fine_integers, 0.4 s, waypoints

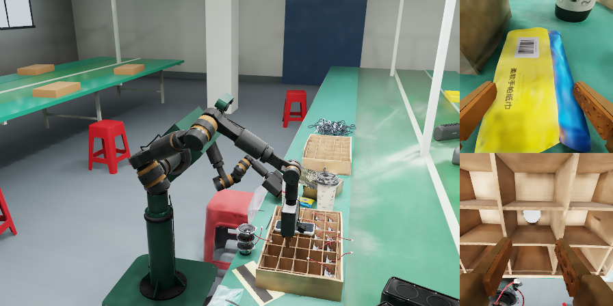R 682 -430 120, 0 -1 -100, -1 -100 1, 35. L 644 125 20, 81 -18 -56, -22 -97 0, 62. Base. Camera 778 -1672 897, -22 91 -34, 97 24 0
68155,-42962,12029,31344,-214,-30,3532,64370,12460,2019,26719,-3057,14146,6217,0,0,0

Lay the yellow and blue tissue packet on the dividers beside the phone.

68146,-42963,12013,31382,-335,-126,3510,64132,12577,2154,26732,-3043,14112,5596,-1,1,0
